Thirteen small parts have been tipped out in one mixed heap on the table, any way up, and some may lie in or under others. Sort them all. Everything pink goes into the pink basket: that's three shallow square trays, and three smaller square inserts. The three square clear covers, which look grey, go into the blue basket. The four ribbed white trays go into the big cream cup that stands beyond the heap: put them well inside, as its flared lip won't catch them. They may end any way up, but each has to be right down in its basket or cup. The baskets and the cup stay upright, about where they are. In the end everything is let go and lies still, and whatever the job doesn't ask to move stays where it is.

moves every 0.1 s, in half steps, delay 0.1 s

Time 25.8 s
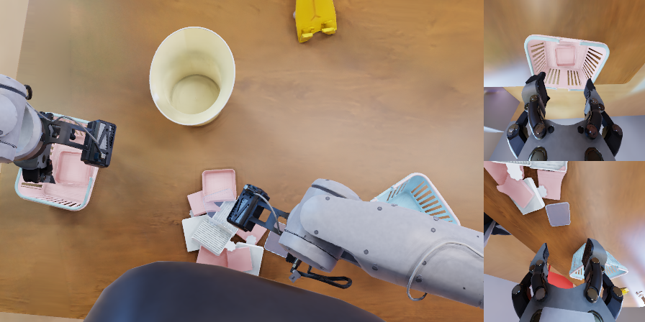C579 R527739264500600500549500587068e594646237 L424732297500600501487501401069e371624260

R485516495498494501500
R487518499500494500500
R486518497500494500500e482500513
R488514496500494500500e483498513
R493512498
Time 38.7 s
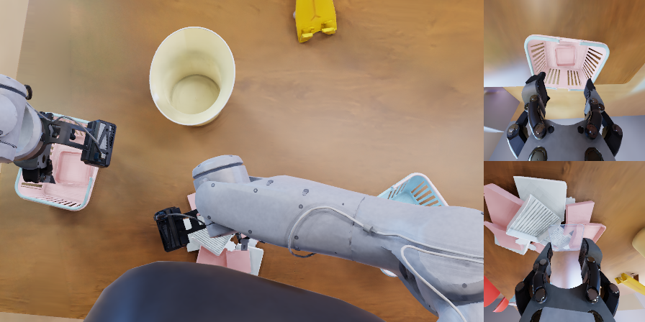C579 R496753279498600505469494595052e562653251 L424732297500600501487501401069e371624260

R500442504e522482500
R500424504e527476503
R498438505
R500462504
R503484501
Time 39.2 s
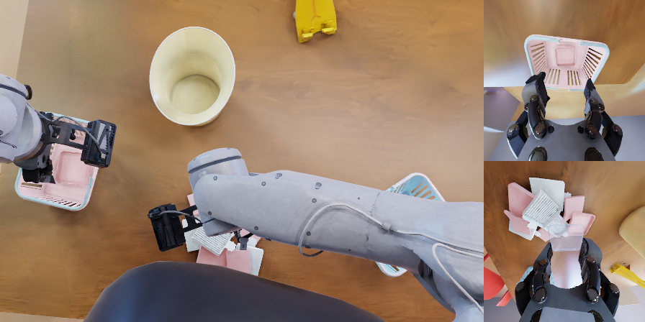C579 R496740279498600506469494595052e566649252 L424732297500600501487501401069e371624260

R501494502
hold
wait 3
R527494498498510501490
R553490493498520501490
R572488492500524500490
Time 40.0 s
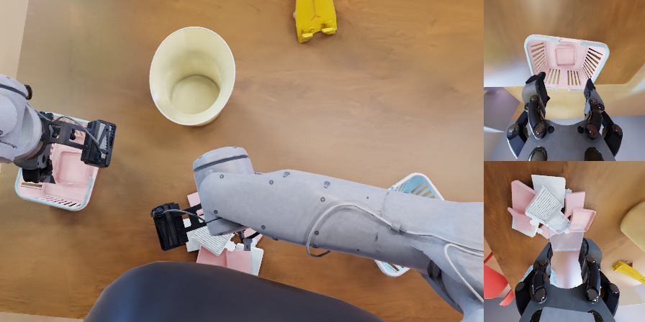C579 R499738279498600505474494596052e569647251 L424732297500600501487501401069e371624260

R573488489498524501490
R574488491498526501490
R572488492498526501490
R573488489498526501490
R574488491497526499490
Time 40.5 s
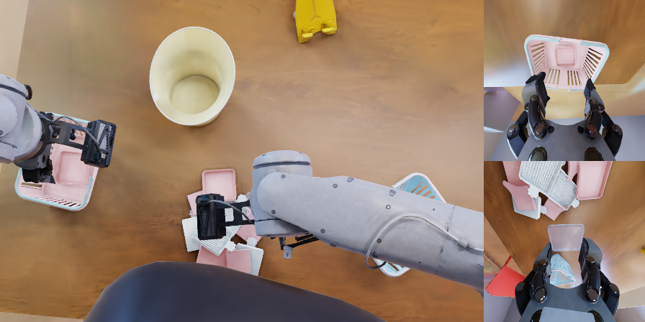C579 R517735276499600504496496600052e585645245 L424732297500600501487501401069e371624260

R574488491497526499490
R572488492500526500490
R573488489500526500490
R572488487498526501490e547476461
R571488490498526501490e544474459
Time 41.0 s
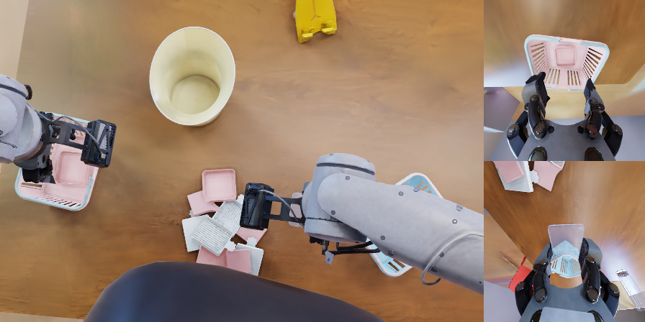C579 R534732273500600503519497598052e598642235 L424732297500600501487501401069e371624260

R574488491499526498490
R573488489498526501490
R575490488498526501490
R575490488500526500490
R570488488498526501490
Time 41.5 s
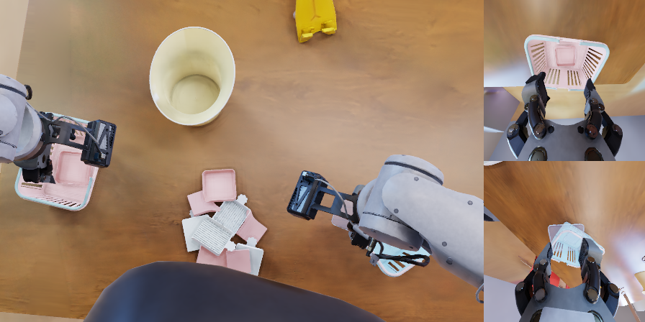C579 R552729271500600501541499591052e608637224 L424732297500600501487501401069e371624260

R570490488498528501490
R574494491499528498490
R569512491499522498490
R565528490498518501490
R543552490498510501490
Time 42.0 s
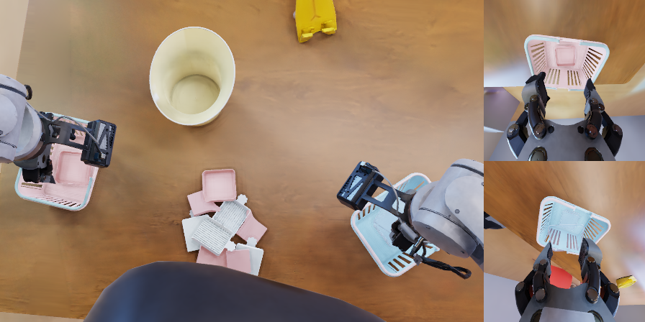C579 R569729269500600501560500580052e614636213 L424732297500600501487501401069e371624260

R527566492
R509546490
R502538493
R497542499
R498546494
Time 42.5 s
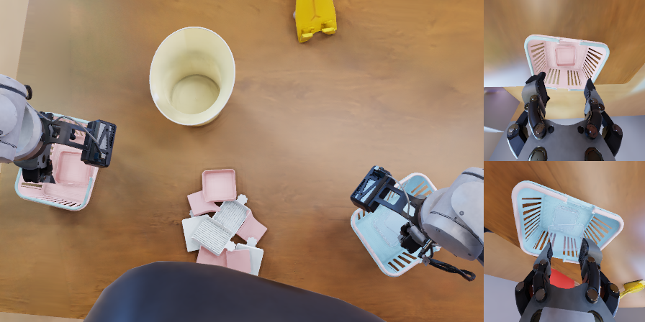C579 R574740268500600501562500578052e614639212 L424732297500600501487501401069e371624260

R499532496
R499524496
R499524498
R499522496
R499520496
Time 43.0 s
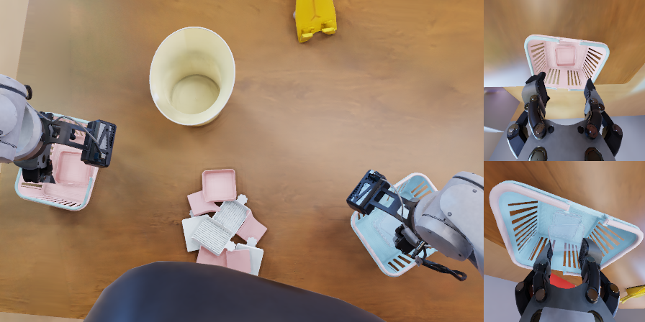C579 R574747268500600500562500578052e612642214 L424732297500600501487501401069e371624260

R499518498
R499518498
R499516498
R499514496
R499508498500500500514
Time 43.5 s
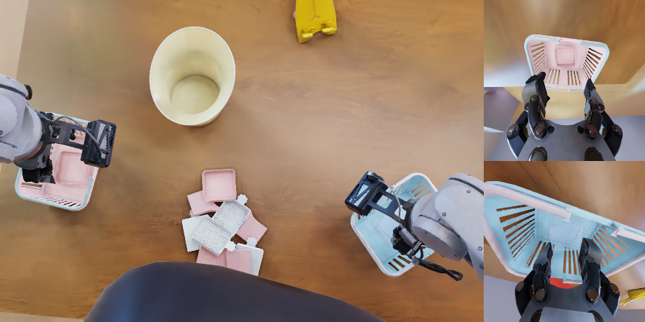C579 R574750268500600500562500578052e611644215 L424732297500600501487501401069e371624260

R499504498500500500509
R499502498500498500506
hold
hold
hold
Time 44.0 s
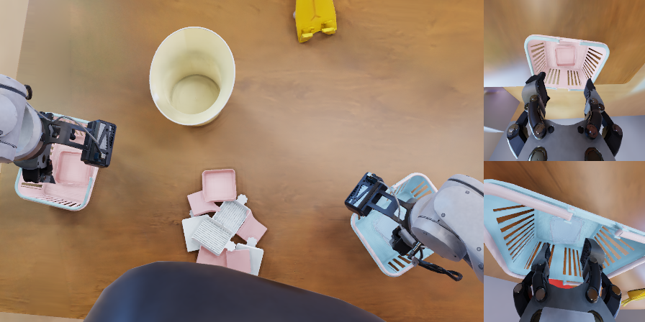C579 R574751268500600500562500579061e611643214 L424732297500600501487501401069e371624261

hold
R497480499 L518500487498500501505
R498460501 L537502473496498501505
R502438506 L547504467494498500500
R502428506 L546506469494498500500
R502436506 L536504477496498500500
R502440506 L545506476494498500500
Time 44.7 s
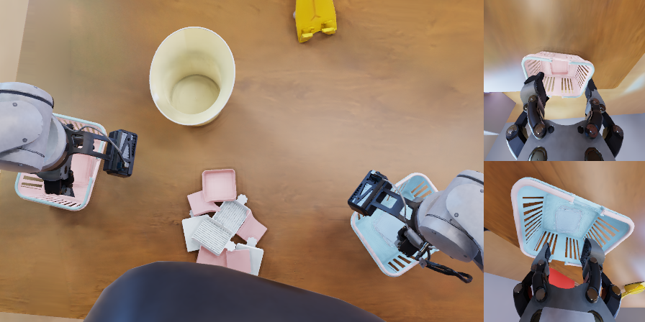C579 R574740267500600499561501579061e614639212 L433732291499600497490497401073e375624267

R502438506 L555508475494496500500
R503458507 L562508476494498500500
R502484506 L560510479494498500500
L563512486494496500500e543526539
L563512491494496500500e546530536
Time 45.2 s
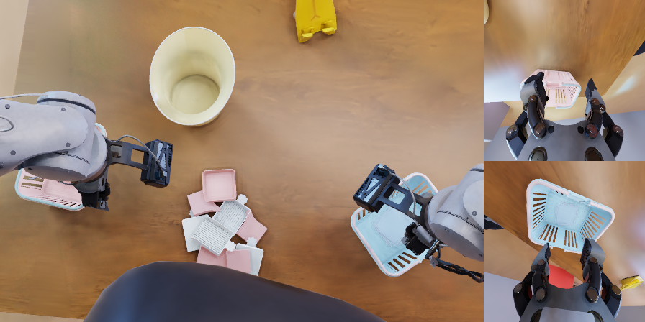C579 R574731267500600500561500579061e615636209 L447734286499600492493492401073e384627276

L564514495493496498500
L563516497494496500500
L563516504494496500500
L564516505494496500500
L563518512494496500500
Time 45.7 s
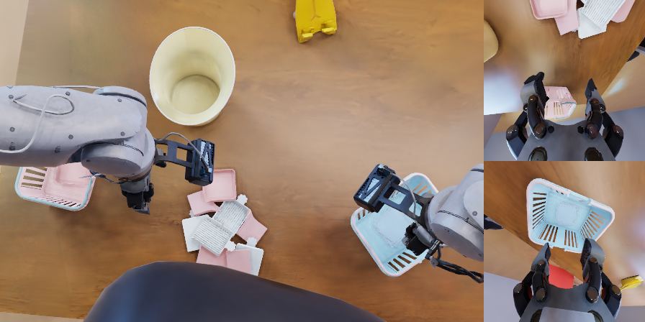C579 R574731267500600500561500579061e615636209 L463738285500599485497485401073e397633285

L563518514494496500500
L562518517494496500500e555538515
L561518515494496500500e556540511
L539512506
L533510507496498501500
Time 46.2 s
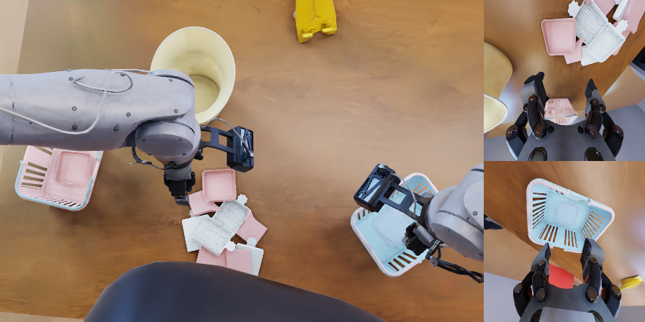C579 R574730267500600500561500579061e615635209 L478742288500598480501480402073e411640290

L536512510496496501500
L540512510
L521508505497498499500
L518506502
L519506505498498501500
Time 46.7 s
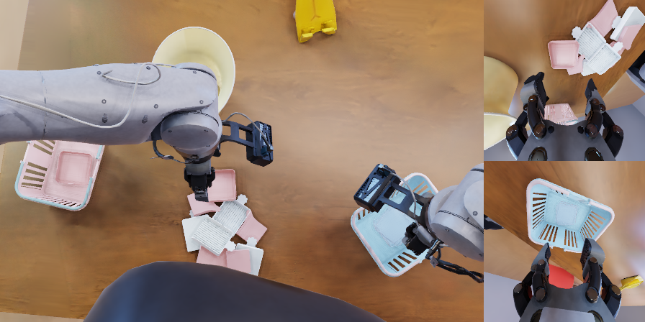C579 R574730267500600500561500579061e615635209 L485744290500597478503478403073e419643291

L520504503
L517504504497500499500
L514504503
Re498490507 L512504504498498501500
Re498490507 L513504501
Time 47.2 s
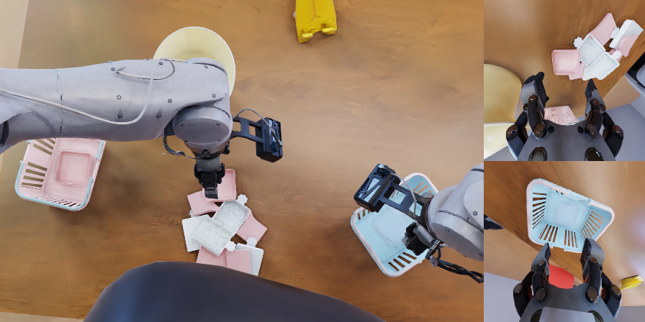C579 R574730267500600500562500579061e615635209 L489746291500597476504476403073e423645291

L513504501
L509502501
hold
hold
hold
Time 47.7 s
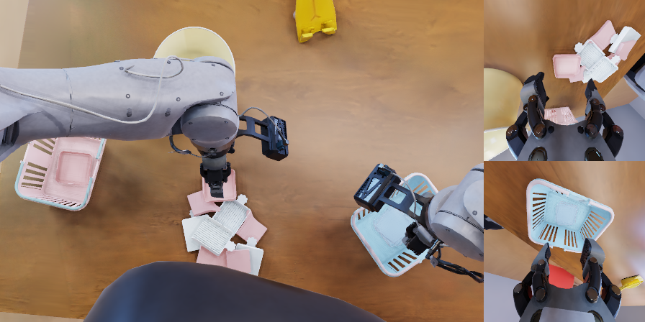C579 R574730267500600500562500579061e615634210 L491746291500597476505476403073e425645291

hold
L500518494
L500536489498498501500
L499544485
L499544485
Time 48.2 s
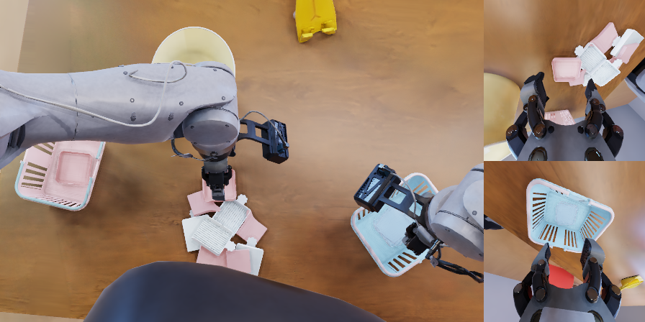C579 R574730268500600500561500579061e615634210 L492750290501597475505475403073e426648291

L499536487
L499526492
L499518496
L497514497
L497508497500500500466
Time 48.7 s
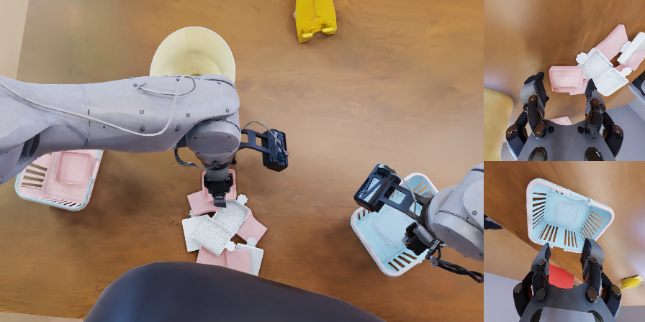C579 R574730267500600500561500579061e615634210 L492757288500597475506475403073e428651289

L497504499500500500466
L498502501500500500478
L498502501500500500482
L498500501500500500482
L498500501500500500482
L498486501
L498470501
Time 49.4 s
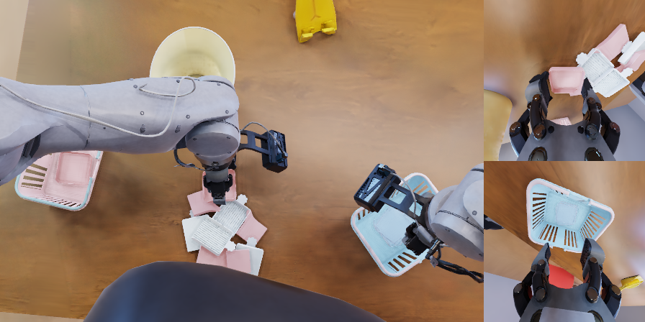C579 R574730267500600500561500579061e615634210 L492757288500597474505475403058e428651289

L503442501
L505420502e468474506
L506436504e474482504
L506462504
L503482501
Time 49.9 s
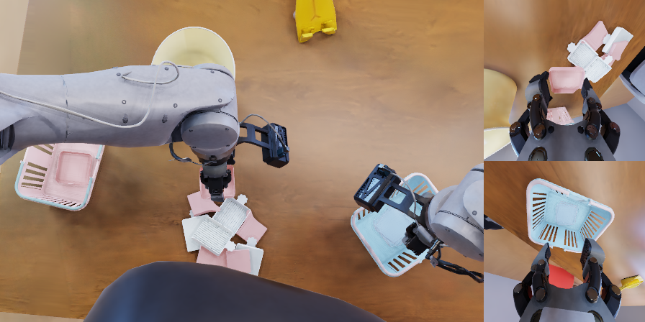C579 R574730267500600500561500579061e615634210 L491745288500597474505474403058e423647290

L503490501
L502496499
hold
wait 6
L474494506502500499490
L450488509506502500490
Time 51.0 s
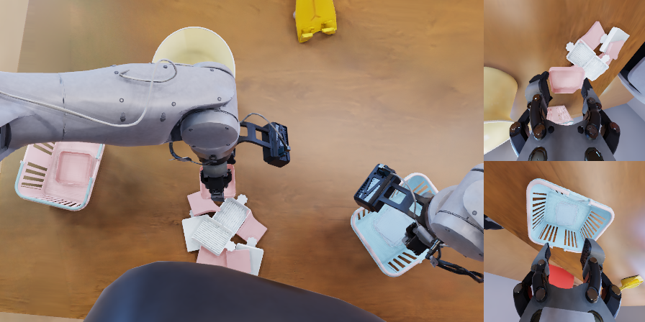C579 R574730267500600500561500579061e615634210 L491743288501597475505475403058e421646291

L433486511509502501490
L434486506507502502490
L432486507507502502490
L433484509508502499490
L432484507506502500490
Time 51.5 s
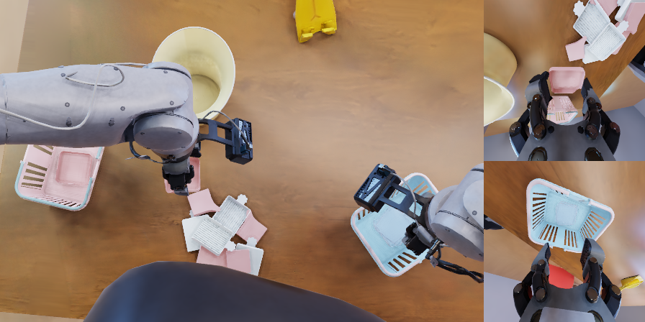C579 R574730267500600500561500579061e615634210 L475739290500598482504482402058e407640288

L432486507506502500490
L434486506506502500490
L432486507507502502490
L432486507509502501490e440490461
L434484506506502500490e440490456
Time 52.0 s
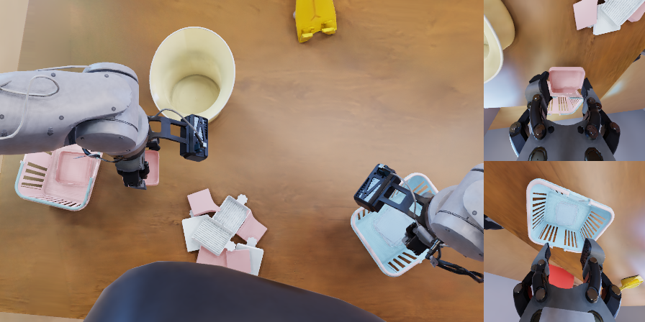C579 R574730267500600500561500579061e615634210 L458735293500599489502489401058e392634281

L433486504506502500490
L434486506509502501490
L433486504506500500490
L434484506506500500490
L430488508507502502490
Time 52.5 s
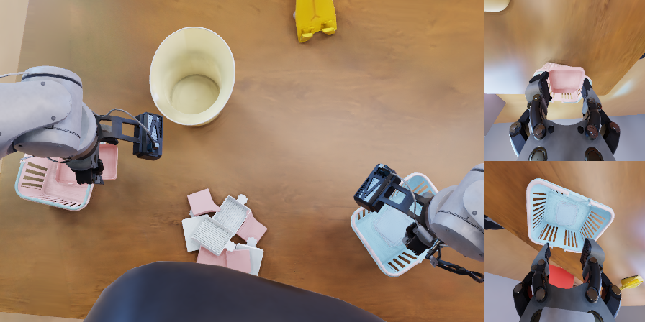C579 R574730267500600500561500579061e615634210 L441731295500600496501496400058e378630270

L432492507506502500490
L438512505504500500490
L442528505504500500490
L459552499
L473564496
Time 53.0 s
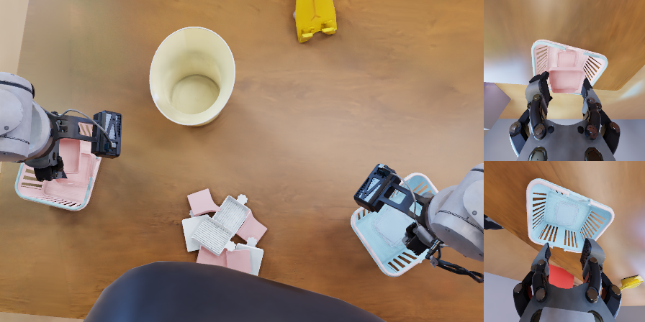C579 R574730267500600500561500579061e615634210 L426733298500600502499502400058e371627261

L488544492
L493538494
L499542498
L498544494
L496530495e506522504
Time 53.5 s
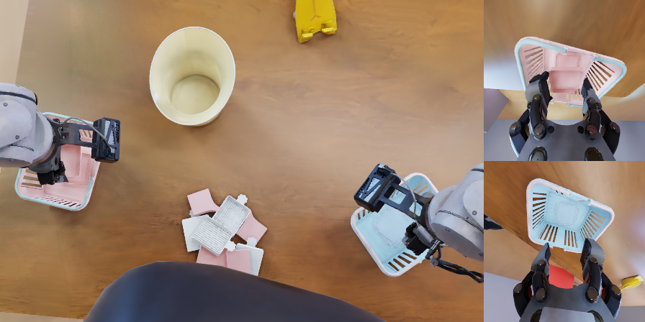C579 R574730267500600500561500579061e615634210 L424744298500600502499502400058e373630263

L496524495e504520500
L499524496
L499522496
L499518498
L497518497
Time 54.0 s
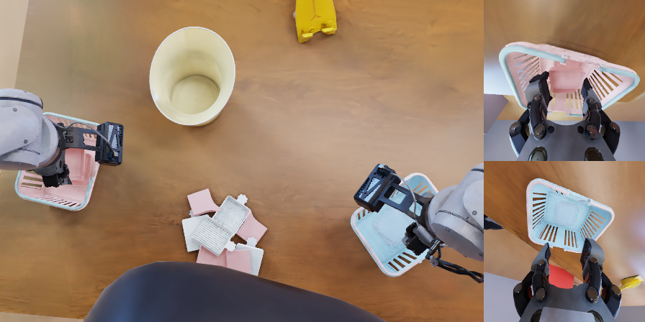C579 R574730267500600500561500579061e615634210 L424749298500600502499502400058e374634265

L499518496
L496518495
L499514496
L497508497498500501514
L499504496498500501509
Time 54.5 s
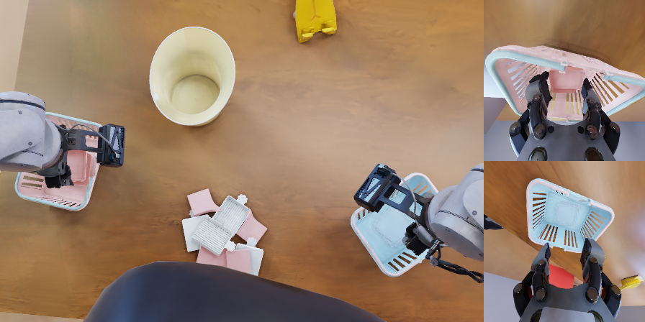C579 R574730267500600500561500579061e615634210 L424752298500600502499502400059e375635266

L499502496498500501506
L499502496
L499502496
hold
L499484498
L499464498
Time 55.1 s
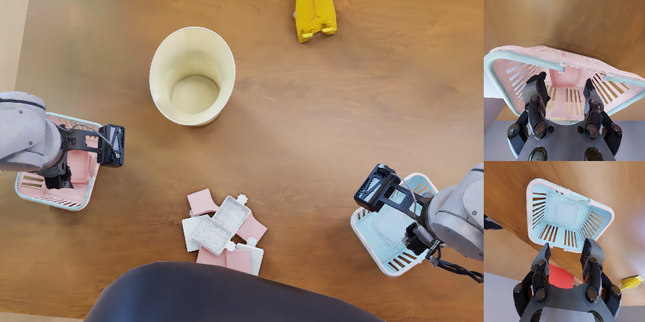C579 R574730267500600500561500579061e615634210 L424752297499600501500501400067e375635265

L513432501
L523410500
L545418495504492499500
L558434490503482503500
L567456485501480502500
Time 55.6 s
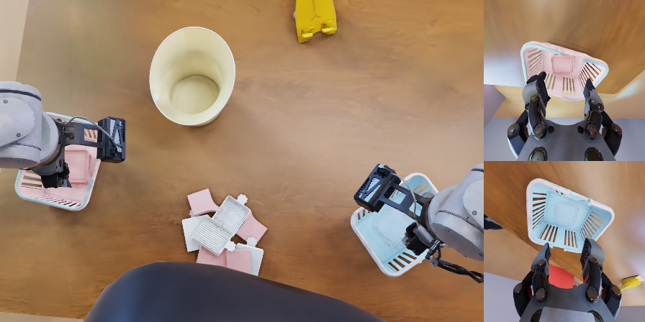C579 R574730267500600500561500579061e615634210 L428736295497600500505501400067e373630263

L572470485503482501500
L570486482501480504500
L574492480501480502500
L572498481501482502500e542534537
L571502479499482503500e547536538
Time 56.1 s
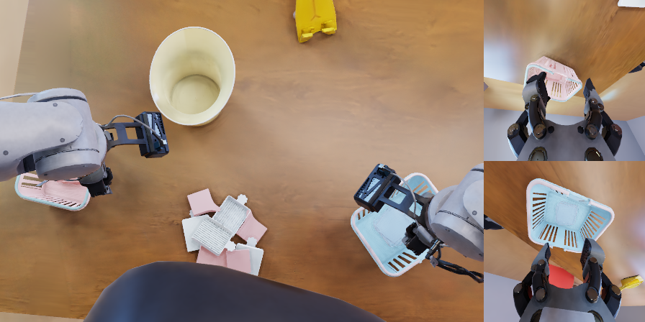C579 R574730267500600500561500579061e615634210 L446731291494600501525503403067e381635272

L571506477499480503500
L569506480501478502500
L569508480499480503500
L568510481500480504500
L568514481501478504500
